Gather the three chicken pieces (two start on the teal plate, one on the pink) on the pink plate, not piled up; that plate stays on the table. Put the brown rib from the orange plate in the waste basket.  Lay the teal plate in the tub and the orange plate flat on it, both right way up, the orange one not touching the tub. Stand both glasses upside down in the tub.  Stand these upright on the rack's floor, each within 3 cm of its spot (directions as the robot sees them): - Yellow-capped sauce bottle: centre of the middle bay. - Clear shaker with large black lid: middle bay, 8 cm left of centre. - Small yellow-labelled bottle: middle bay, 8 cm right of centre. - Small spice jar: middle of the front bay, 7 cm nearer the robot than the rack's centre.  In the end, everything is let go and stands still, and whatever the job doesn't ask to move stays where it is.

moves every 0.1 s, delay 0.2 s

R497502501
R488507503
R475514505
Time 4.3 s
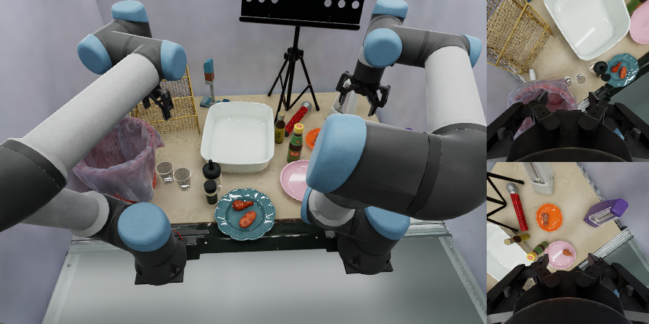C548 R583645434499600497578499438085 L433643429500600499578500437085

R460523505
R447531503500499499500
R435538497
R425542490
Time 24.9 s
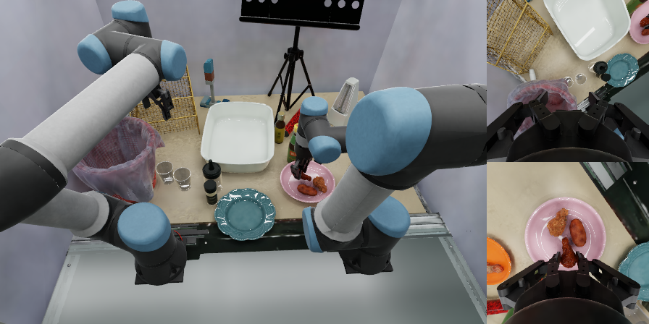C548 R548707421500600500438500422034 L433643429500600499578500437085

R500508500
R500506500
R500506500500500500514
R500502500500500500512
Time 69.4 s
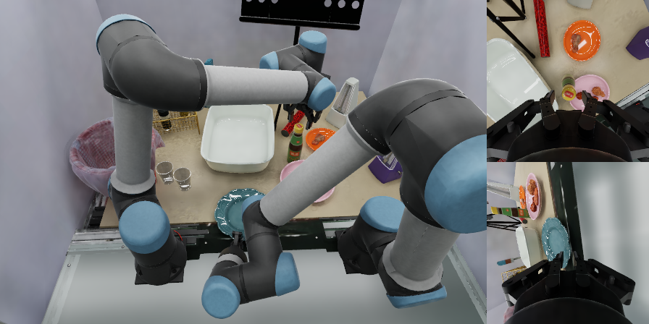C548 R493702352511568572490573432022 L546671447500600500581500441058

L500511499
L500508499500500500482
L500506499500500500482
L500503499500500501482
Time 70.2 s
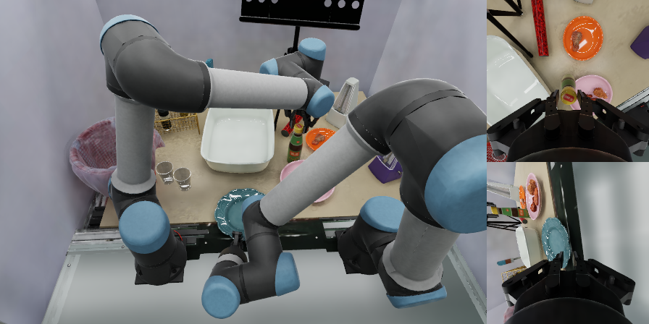C548 R493702352511568572490573432022 L546675447500600501581500441040

hold
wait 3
L500499500500500500460
L500498500500500500460
L500496500500500500461
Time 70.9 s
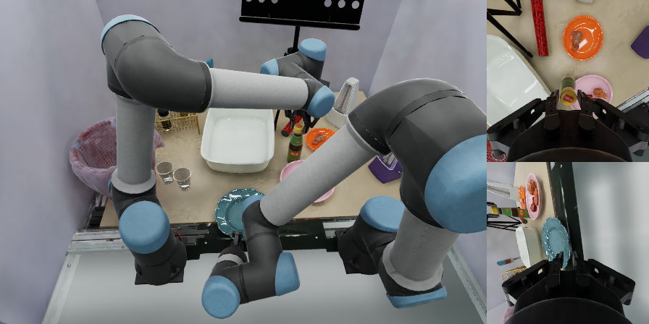C548 R493702352511568572490573432022 L546675447500600500581501441039

L500495500500500500469
L500483507500500499469
L500472514500500499469
L499454514
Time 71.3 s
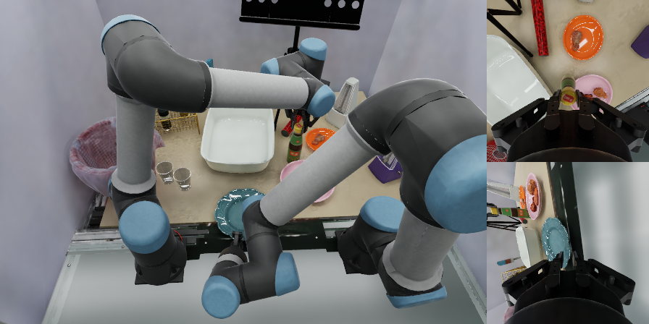C548 R493702352511568572490573432022 L546674447499600500581501441031

L499445508
L492440505500497499490
L486441507500494499490
L472448512500488499490
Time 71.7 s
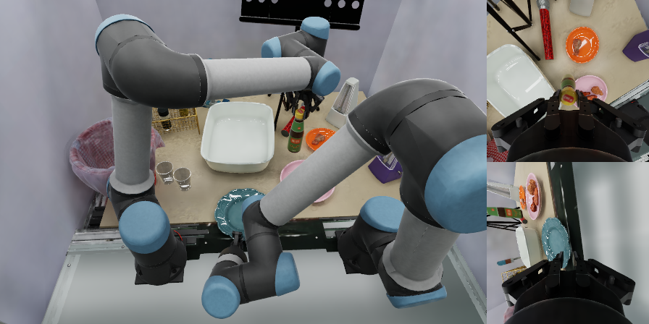C548 R493702352511568572490573432022 L546656450499600500581500441031

L464454515501484499490
L456459517501480499490
L455459517501480499490
L459464517500481499490
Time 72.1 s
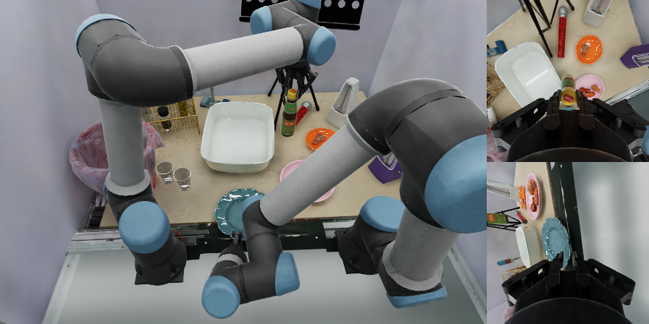C548 R493702352511568572490573432022 L534640455499600500590500457031

L463467515500483499490
L478479509501490500490
L490488503501496500490
L499496500
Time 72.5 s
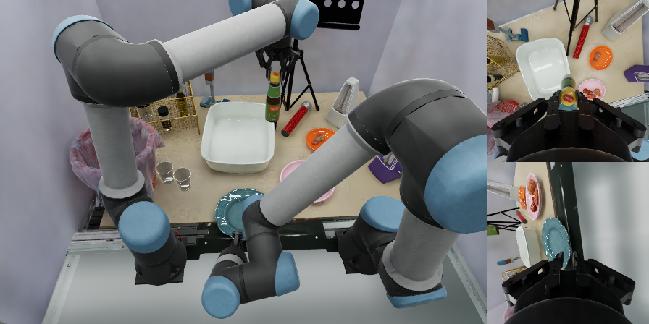C548 R493702352511568572490573432022 L521630460499600499597500477031

L499496500
L499497501
L498497501
L499498500
L499498500
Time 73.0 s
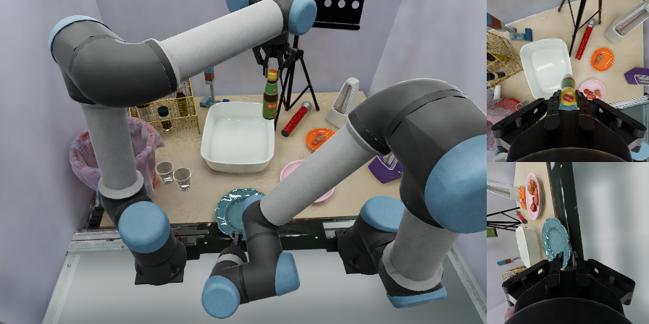C548 R493702352511568572490573432022 L521629460499600500597501477031

hold
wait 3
L494499506500499500490
L476498522500496500490
L448496544500492500490
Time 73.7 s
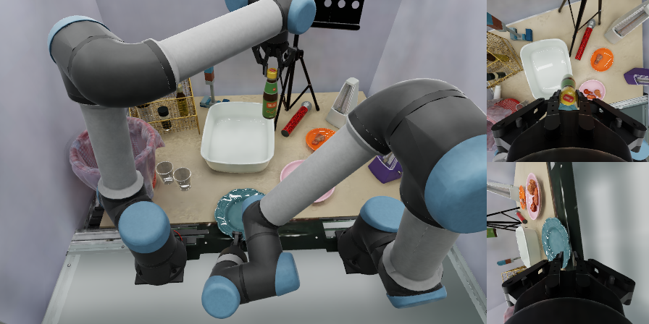C548 R493702352511568572490573432022 L521629461500600500597500477031

L419495562500488500490
L394494570500485500490
L373494569500483500490
L358495561499482500490
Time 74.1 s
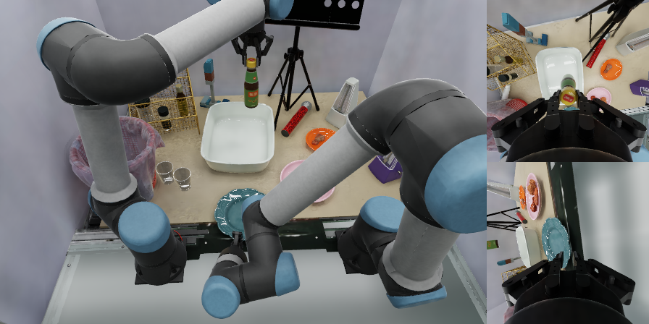C548 R493702352511568572490573432022 L495626480500600501600500490031

L353495548499482500490
L358496533499483500490
L373497519500486501490
L399499508499489501490
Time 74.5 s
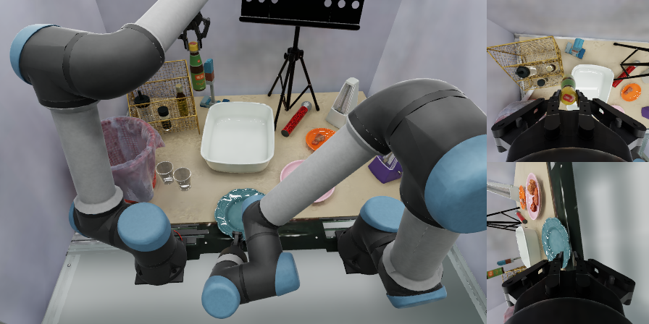C548 R493702352511568572490573432022 L442623499500600500599500513031

L436500502499493500490
L472502500499497500490
L494502501
L501503501
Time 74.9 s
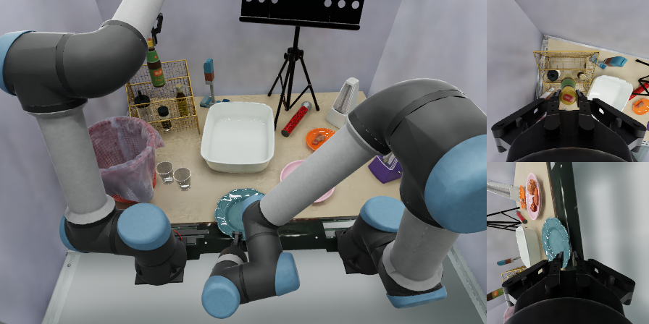C548 R493702352511568572490573432022 L414622501500600500597500524031

L500502501
L500502500
L501502501
hold
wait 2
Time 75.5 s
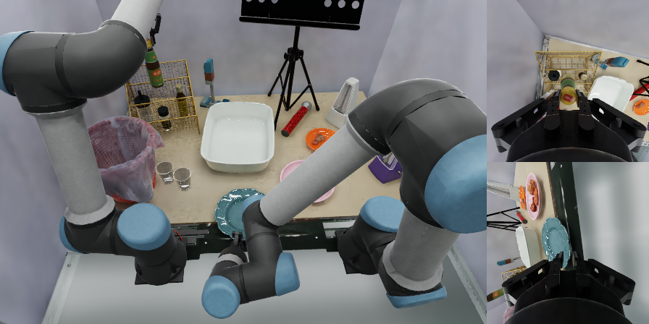C548 R493702352511568572490573432022 L415623501500600500597500523031

hold
L500511502
L500540506
L500574507
L500595503
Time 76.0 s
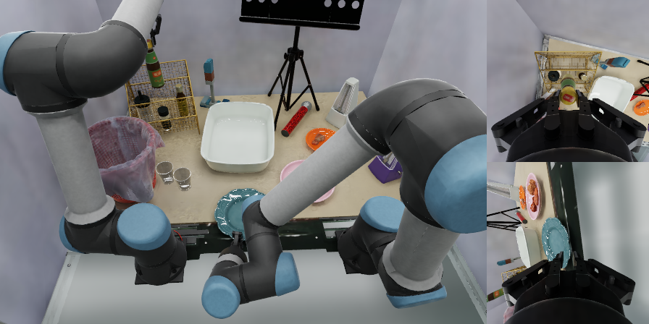C548 R493702352511568572490573432022 L415627502500600500597500523031

L499592496
L499566493
L499532495
L499509498
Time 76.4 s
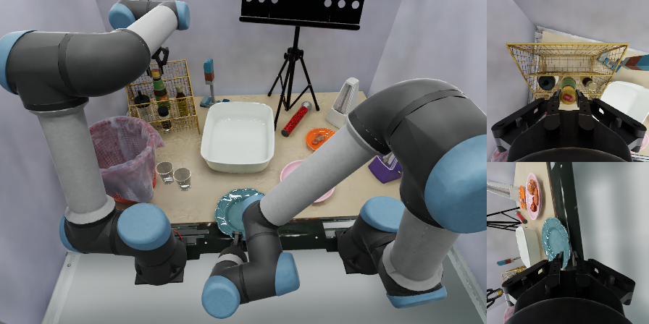C548 R493702352511568572490573432022 L415659502500600500597500523031

L499502499
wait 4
L500504501
L500508501
L500507501500500500517
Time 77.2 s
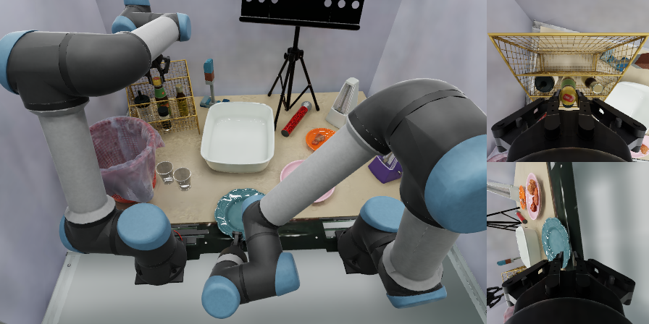C548 R493702352511568572490573432022 L415661502500600500597500523031

L500503500500500500517
L500500500500500500517
L500500500500500500512
hold
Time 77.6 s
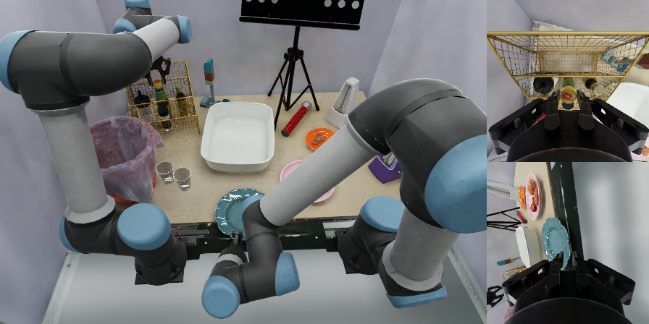C548 R493702352511568572490573432022 L415663502500600500597500523048

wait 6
L501484499
L502468498
L513456485500505500508
L523456474500511500508
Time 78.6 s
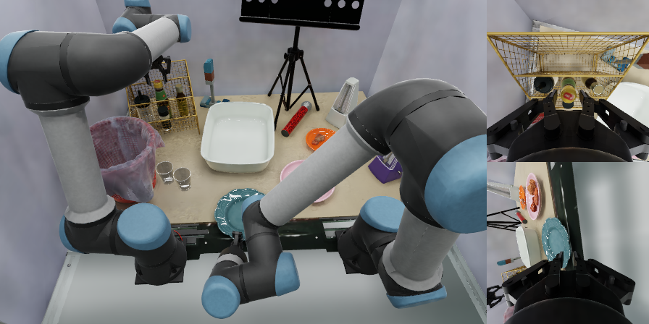C548 R493702352511568572490573432022 L415658501500600500597500523048

L533457464501515500507
L534459462501515500500
L535460460500515500500
L534460460500515500500
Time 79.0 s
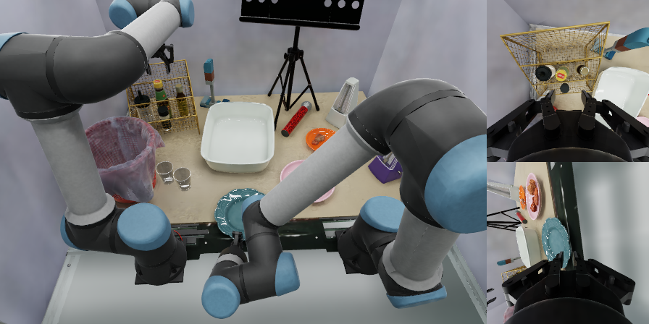C548 R493702352511568572490573432022 L424643491500600500600500508055

L535461461500516500500
L535461461500516499500
L535461461500516500500
L534460460500515500500
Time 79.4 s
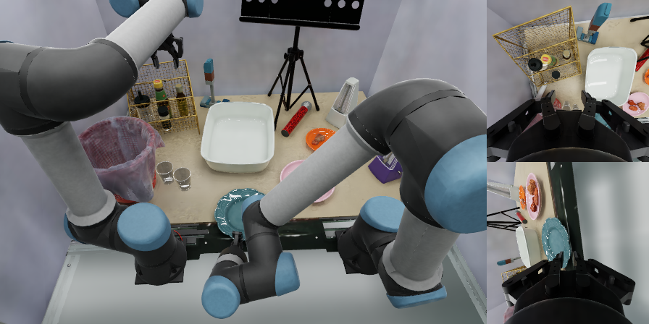C548 R493702352511568572490573432022 L437629476500600500599500488055

L535460460500515500500
L534460461500515499500
L535460461501516499500
L534460461501516500500
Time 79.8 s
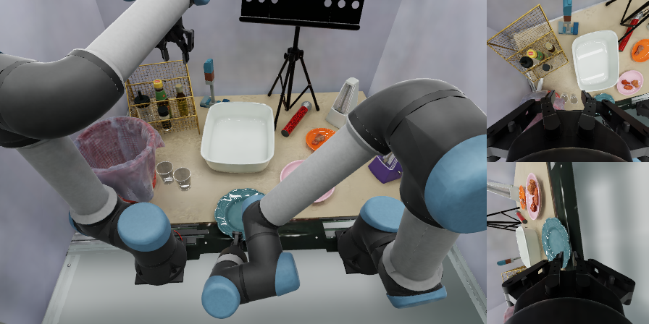C548 R493702352511568572490573432022 L449615462500600499595500470055

L535460460500516500500
L534460460500515500500
L534460460500515499500
L534460460501515500500
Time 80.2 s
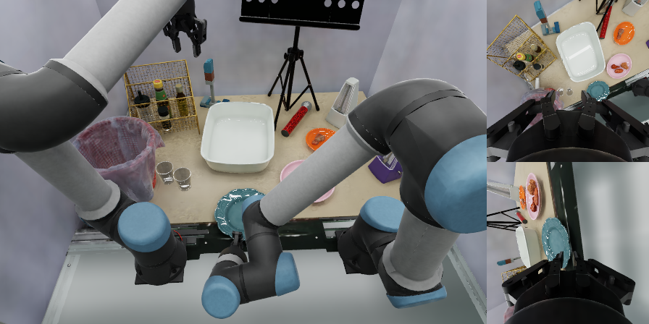C548 R493702352511568572490573432022 L461601448500600499587500451055

L535460460500516500500
L534460460500516500500
L531464464500514499500
L528467467501512499500
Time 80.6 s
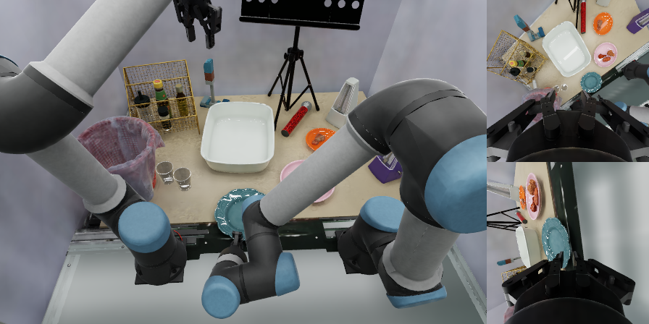C548 R493702352511568572490573432022 L474587434499600499576500435055

L517480480500507500500
L507491491500503500500
hold
hold
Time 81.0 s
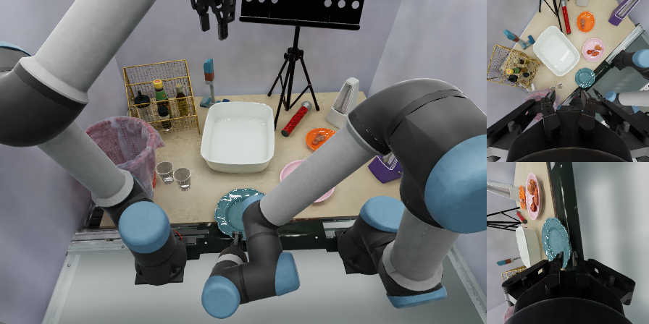C548 R493702352511568572490573432022 L481579426499600500569500427055

hold
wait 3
L506502504
L524512517
L551527535
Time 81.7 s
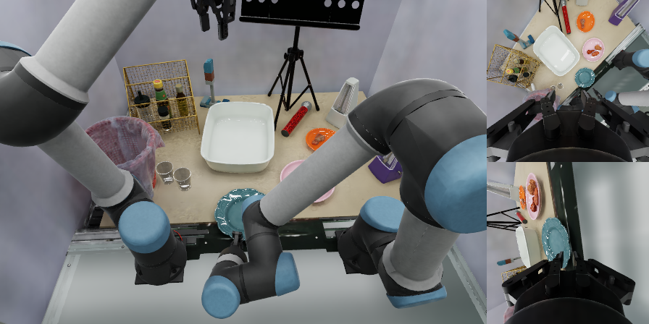C548 R493702352511568572490573432022 L481579426500600500569500428055

L577545552
L595565562
L607585567
L571561543
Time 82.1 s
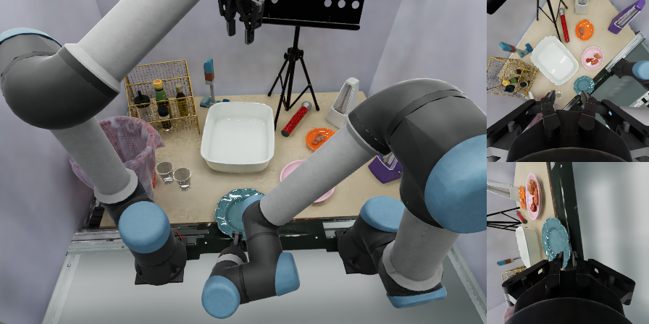C548 R493702352511568572490573432022 L505593442500600500569500428055

L573573542
L582595544
L571585538
L564590531
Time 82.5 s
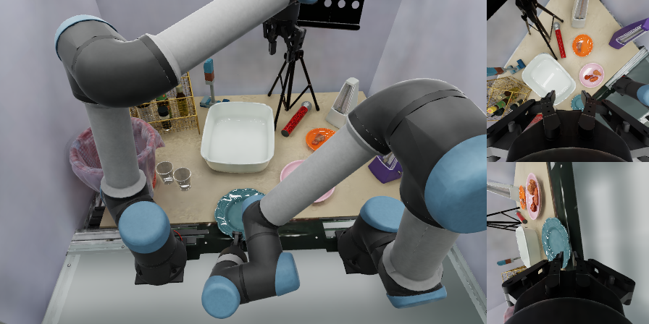C548 R493702352511568572490573432022 L537622461500600500569500428055

L565606529
L556593524
L545590516
L542595513
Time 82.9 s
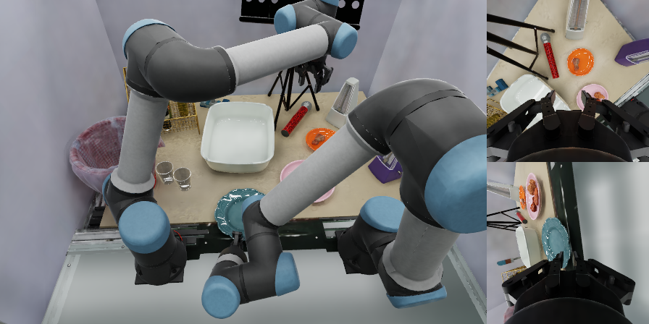C548 R493702352511568572490573432022 L560658472500600500569500428055

L547617514
L531590507
L517558502
L507528500
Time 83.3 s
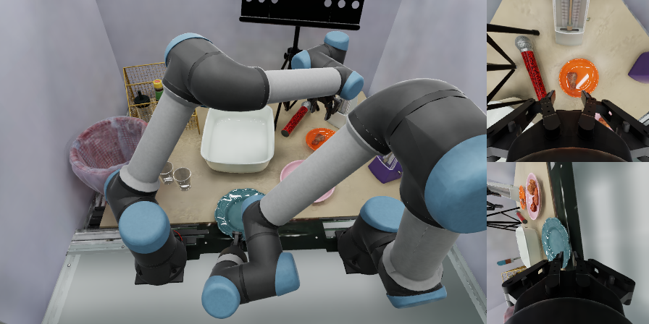C548 R493702352511568572490573432022 L574691476500600500569500428055

L501510499
L500504499
L500504499
L500503499
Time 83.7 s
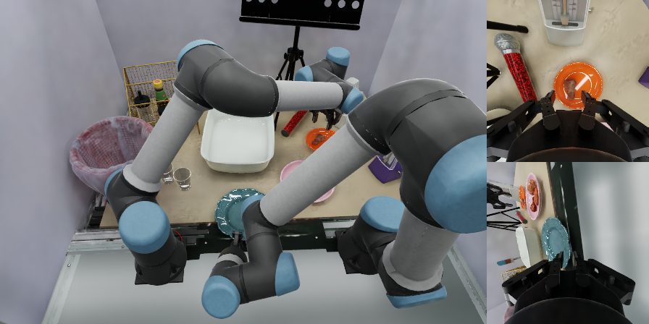C548 R493702352511568572490573432022 L576697476500600500569500428055

L500504499
L500503499
hold
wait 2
L500506499500497500500
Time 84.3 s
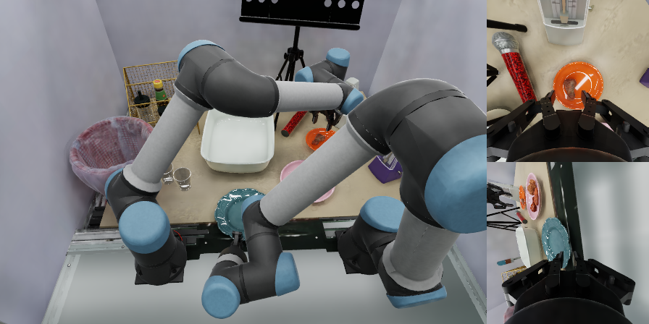C548 R493702352511568572490573432022 L576697476500600500569500428055

L501512497500493500500
L501516496500491500500
L502516496500491500500
L501514496500492500500
L501514498500495500500
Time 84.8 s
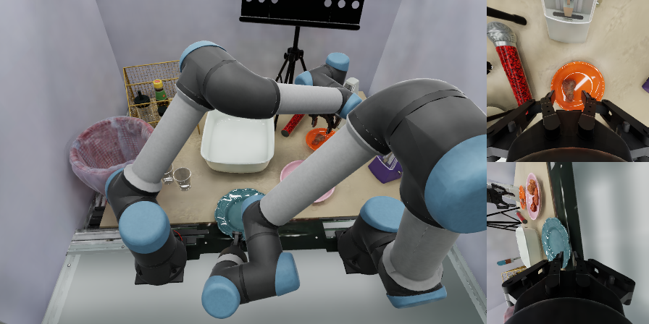C548 R493702352511568572490573432022 L576702475500600500575500434055

L500515499
L500517500
L500514500
L500511500
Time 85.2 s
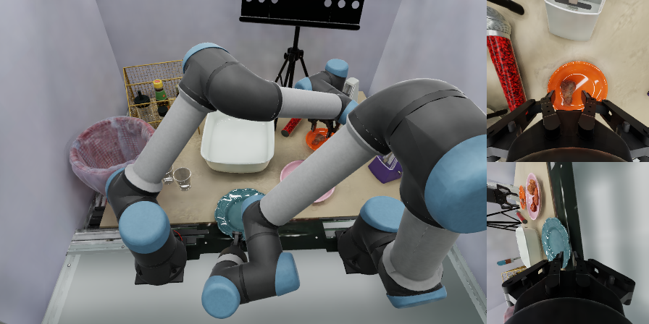C548 R493702352511568572490573432022 L576708474500600500578500438055

L500509500
L500506500
L500502500
hold
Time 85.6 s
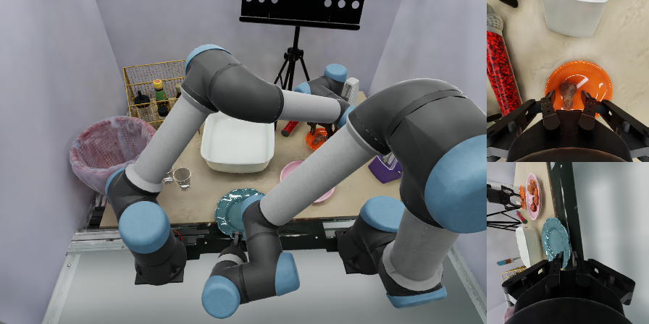C548 R493702352511568572490573432022 L576711474500600500578500438055

hold
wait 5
L500500500500500500460
L500500500500500500460
L500500500500500500460
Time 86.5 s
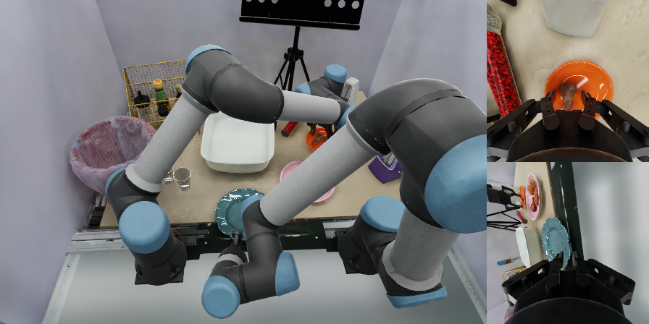C548 R493702352511568572490573432022 L576711474500600500578500438054

L500500500500500500461
L500500500500500500463
L500500500500500500463
L500500500500500500463
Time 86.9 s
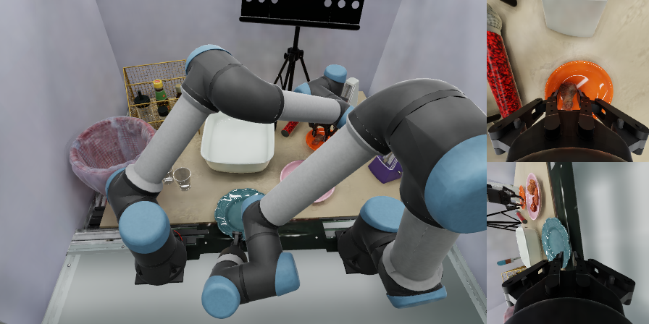C548 R493702352511568572490573432022 L576711474500600500578500438037

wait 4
L500489500
L500478500
L498464497500498500490
L496457494500497500490
L492460487500493499490
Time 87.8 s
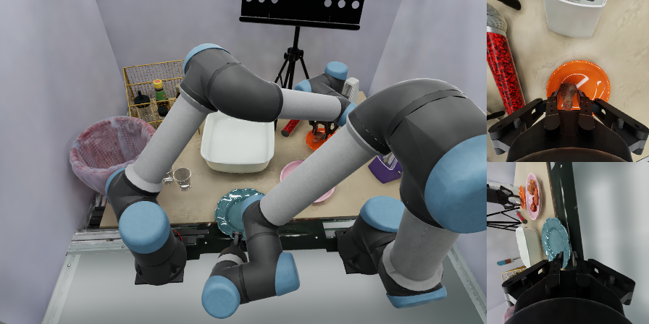C548 R493702352511568572490573432022 L576706474499600500579500438037

L490468482501491499490
L493482487501493499490
L498490495501497500490
L501497501
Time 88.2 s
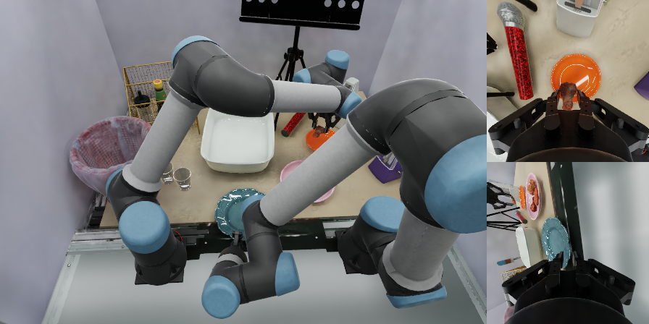C548 R493702352511568572490573432022 L573695468499600500584500446037

L500497501
L501498501
L501498501
L501498501
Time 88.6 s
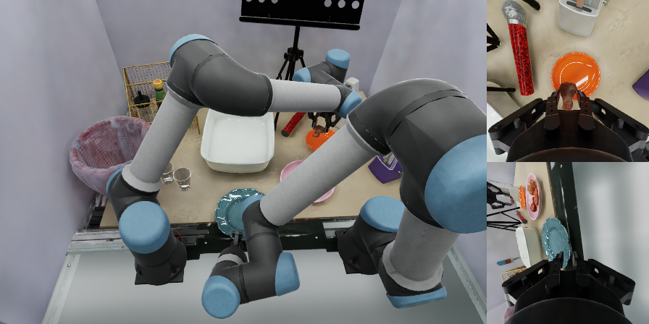C548 R493702352511568572490573432022 L573694468499600500584501446037

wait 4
L492496504
L471485514500497499490
L439471527500494500490
L405457537500491500490
L374448538500489500490
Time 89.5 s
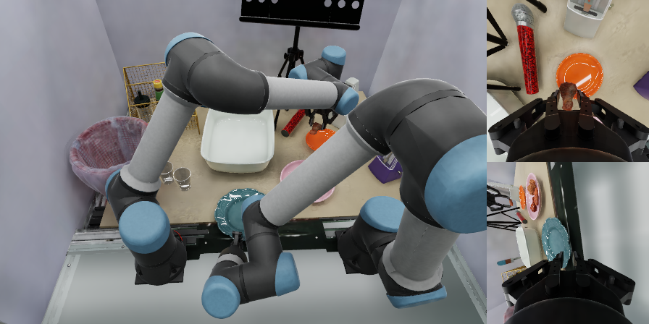C548 R493702352511568572490573432022 L564689473500600500586500449037

L348442531500487500490
L396462516500491500490
L387463504499491500490
L363461490499488500490
